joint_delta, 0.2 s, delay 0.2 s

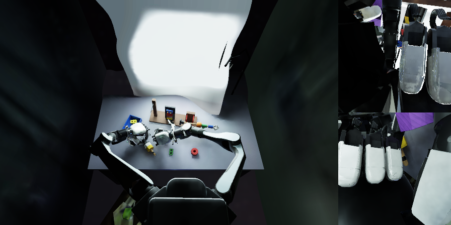R joints -26 -95 82 -98 41 -47, 405 138 57, 20 13 -97, 49 -87 -1, 44, tips 42 111 74, 46 40 80, 22 79 11, 36 77 -2, 48 77 -19. L joints 69 -60 86 32 -64 19, 362 249 24, -40 -49 -77, 75 -66 3, 25, tips 21 -98 80, 21 -46 81, 16 -73 18, 32 -72 8, 49 -71 -4. Camera -127 50 1248, 51 3 -86, 6 -100 0

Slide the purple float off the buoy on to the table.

R491462559514501490482t500500500 L500500500500500500485t500500500
